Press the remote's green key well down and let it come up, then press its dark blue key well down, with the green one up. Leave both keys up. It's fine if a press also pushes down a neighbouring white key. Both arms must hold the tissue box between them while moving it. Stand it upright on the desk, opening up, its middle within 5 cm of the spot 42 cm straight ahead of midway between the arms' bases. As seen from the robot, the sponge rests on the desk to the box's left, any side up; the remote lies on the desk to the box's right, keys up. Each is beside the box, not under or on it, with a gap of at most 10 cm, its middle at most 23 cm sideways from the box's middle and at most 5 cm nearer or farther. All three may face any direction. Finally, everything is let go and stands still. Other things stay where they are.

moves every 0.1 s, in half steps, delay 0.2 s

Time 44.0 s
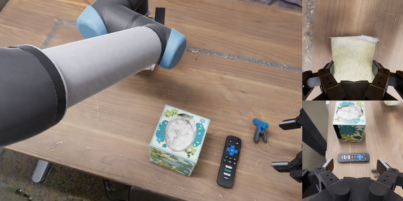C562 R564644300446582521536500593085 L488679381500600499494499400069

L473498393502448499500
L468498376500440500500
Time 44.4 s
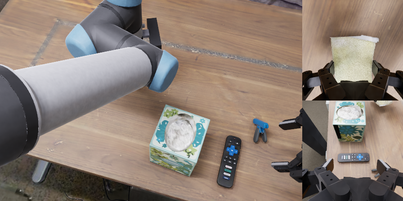C562 R564644300446582521536500593085 L484679363500600499523499403069

L466498360500432500500
L466498360500432500500
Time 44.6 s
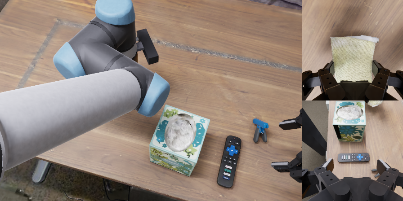C562 R564644300446582521536500593085 L480679350500600499543499410069

L470512382500442500500
L475524401500452500500
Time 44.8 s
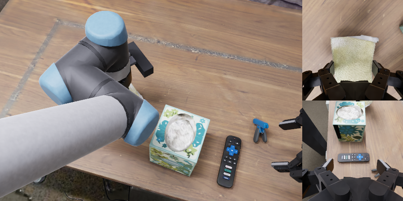C562 R564644300446582521536500593085 L477679338500600499562499422069

L487538448500476500500
L495544476500490500500
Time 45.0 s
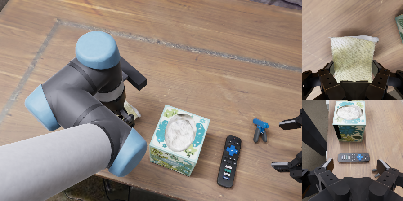C562 R564644300446582521536500593085 L474681328500600499574499433069

L500536500
L499526498
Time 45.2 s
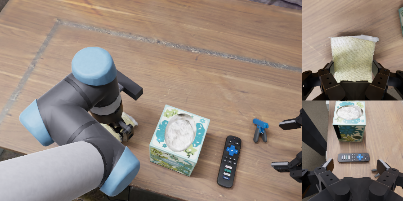C562 R564644300446582521536500593085 L474685325500600500577500436069

L499512498
L499508498
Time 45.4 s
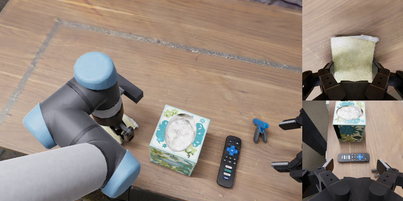C562 R564644300446582521536500593085 L474687325500600500577500436069

hold
hold
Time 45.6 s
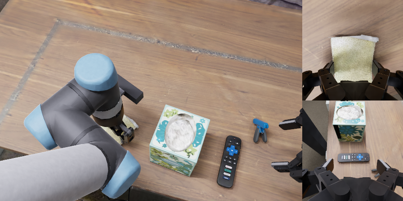C562 R564644300446582521536500593085 L474687325500600500577500436069

hold
hold
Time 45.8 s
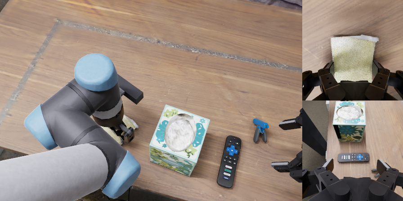C562 R564644300446582521536500593085 L474688325500600499577500436069

hold
L500498500500500500516
L500496500500500500516
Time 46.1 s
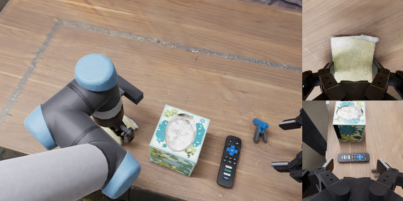C562 R564644300446582521536500593085 L474688325500600499577500436069

L500486500500500500514
L500476500
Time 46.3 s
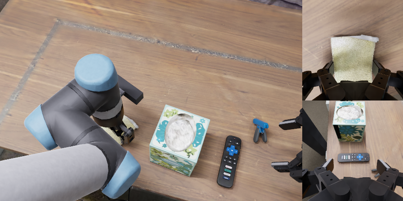C562 R564644300446582521536500593085 L474688325500600499577500436083

L501444502
L501420502
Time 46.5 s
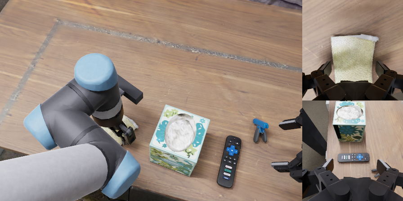C562 R564644300446582521536500593085 L473686325500600499577500436085

L488386508
L474370510
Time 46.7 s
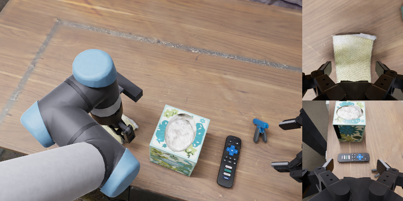C562 R564644300446582521536500593085 L473680325500600499577500436085

L467372514
L470386511
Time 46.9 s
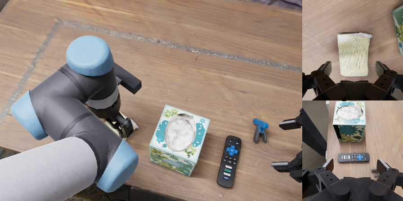C562 R564644300446582521536500593085 L471669326500600499577500436085

L478422509
L485446506
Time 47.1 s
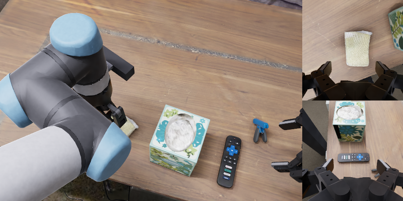C562 R564644300446582521536500593085 L468658327500600499577500436085

L493476504
L497486503
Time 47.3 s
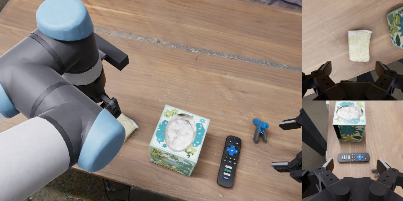C562 R564644300446582521536500593085 L467653327500600499577500436085

L499494502
L499494502
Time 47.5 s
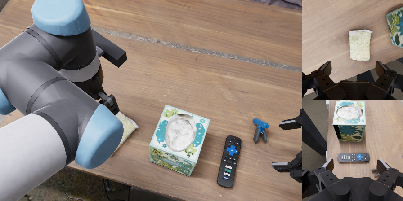C562 R564644300446582521536500593085 L467652327500600499577500436085

L501496502
L501496502
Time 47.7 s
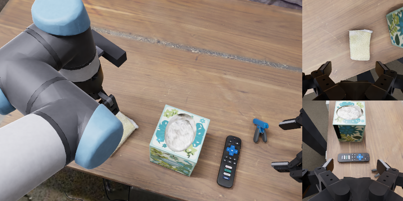C562 R564644300446582521536500593085 L466652327500600499577500436085

L501496502
L498496501
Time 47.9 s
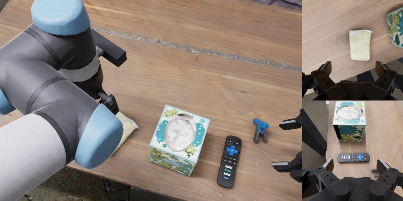C562 R564644300446582521536500593085 L467652327500600499577500436085

L498496501
hold
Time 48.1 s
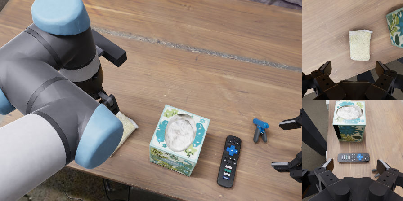C562 R564644300446582521536500593085 L467652327500600499577500436085

hold
hold
